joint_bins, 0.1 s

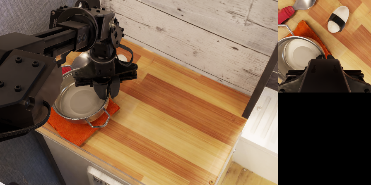R joints 15 11 27 1 50 -26, 288 75 61, 0 1 -100, 64 -77 -1, 7. Camera 15 -147 604, 46 27 -85, 51 -86 0

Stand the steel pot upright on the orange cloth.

129 128 128 128 128 129 0
